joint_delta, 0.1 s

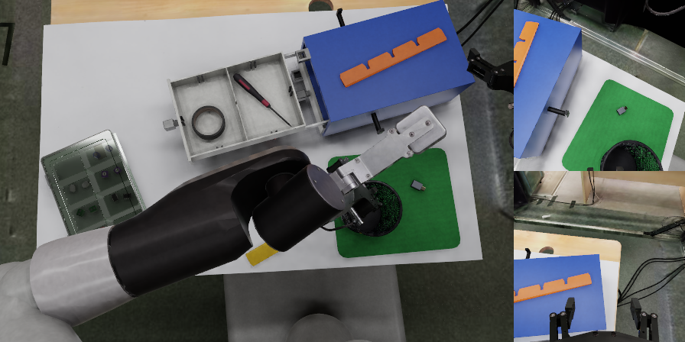R joints -7 19 1 -126 28 60 -11, 467 -229 198, 82 11 -55, 13 -99 0, 69. L joints -43 38 70 -122 -84 61 31, 294 -23 133, 20 -50 -84, -86 -50 9, 28. Camera 204 146 816, 17 -1 -98, -6 -100 0

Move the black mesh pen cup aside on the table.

L501502510505518491487499
